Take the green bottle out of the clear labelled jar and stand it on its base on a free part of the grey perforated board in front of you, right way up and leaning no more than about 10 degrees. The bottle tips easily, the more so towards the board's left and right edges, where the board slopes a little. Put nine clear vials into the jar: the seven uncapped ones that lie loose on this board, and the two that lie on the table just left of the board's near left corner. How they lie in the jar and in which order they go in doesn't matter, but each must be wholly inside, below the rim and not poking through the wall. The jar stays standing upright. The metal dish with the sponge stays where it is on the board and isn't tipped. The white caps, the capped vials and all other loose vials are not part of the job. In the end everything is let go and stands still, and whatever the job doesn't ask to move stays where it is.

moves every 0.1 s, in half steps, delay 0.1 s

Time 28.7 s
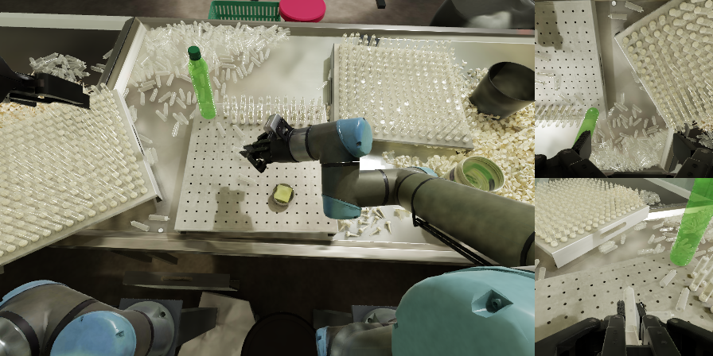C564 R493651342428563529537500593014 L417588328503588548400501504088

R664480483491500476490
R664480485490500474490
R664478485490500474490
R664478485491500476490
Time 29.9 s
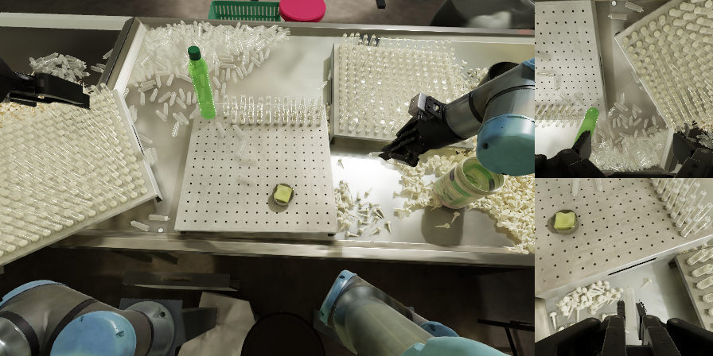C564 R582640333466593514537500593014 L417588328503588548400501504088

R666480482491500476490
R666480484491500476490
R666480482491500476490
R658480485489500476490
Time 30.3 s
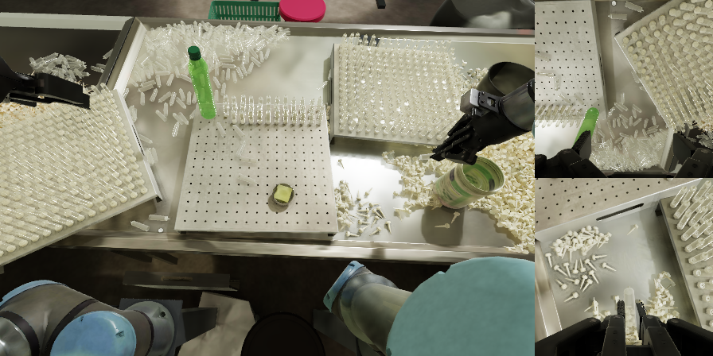C564 R612636330481598508537500593014 L417588328503588548400501504088

R652482484491500476490
R630494487492500479490
R613510487493500483490
R581540491495500489490
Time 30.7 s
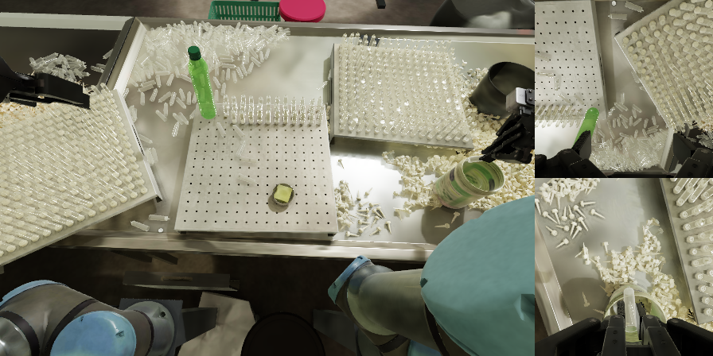C564 R638634327495600502537500593014 L417588328503588548400501504088

R563562494497500490490
R532590495
R518602497
R504596499
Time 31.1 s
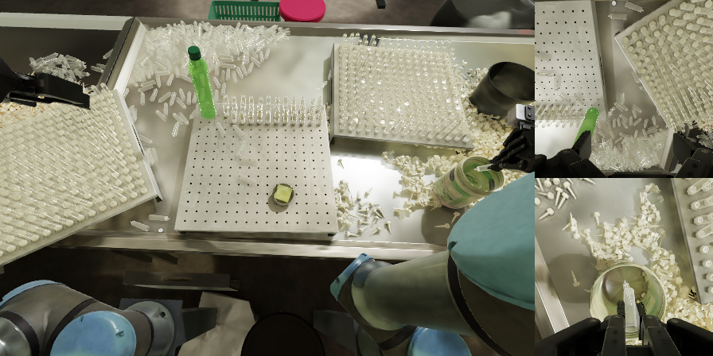C564 R648643327500600501537499593014 L417588328503588548400501504088

R502582499
R500566500
R499560498
R499546498
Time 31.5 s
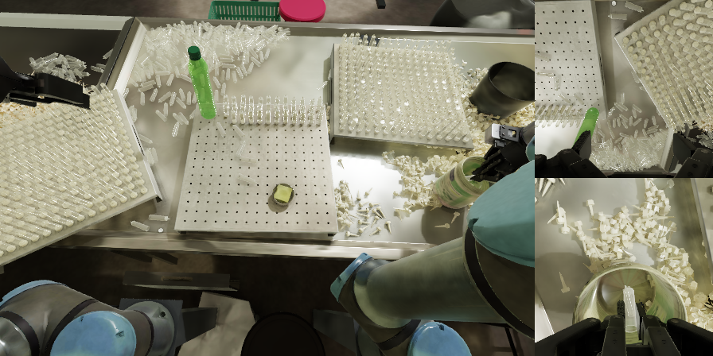C564 R649660327500600501537500593014 L417588328503588548400501504088

R499536498
R500518500
R500508500
hold
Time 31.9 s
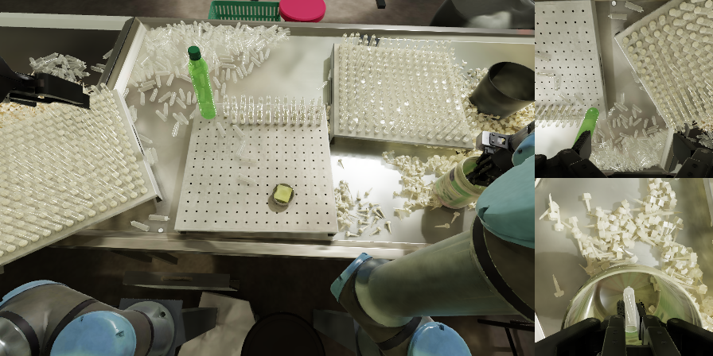C564 R649666326500600500537500593014 L417588328503588548400501504088

hold
R500502500498500499514
R500502500498500499507
R500500500500500500507
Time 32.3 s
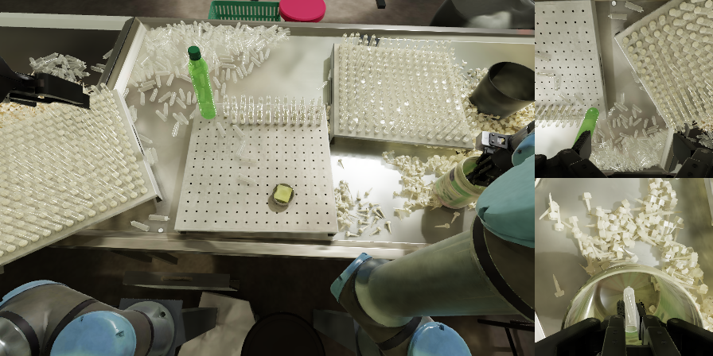C564 R649666326500600500537500593018 L417588328503588548400501504088

hold
R500482500
R500468500
R500432500
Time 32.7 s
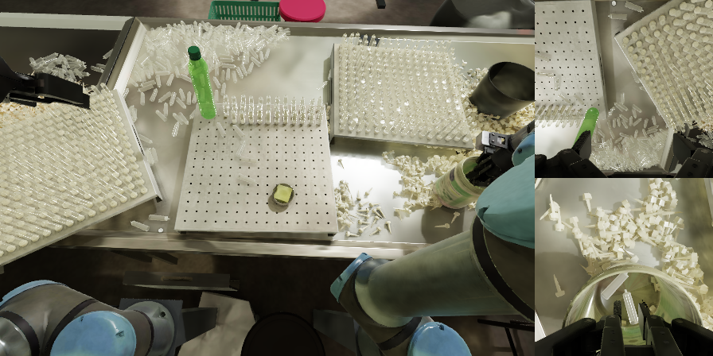C564 R648665326500600500537500593021 L417588328503588548400501504088

R502408499
R498382501
R496376501
R476392505501498504500
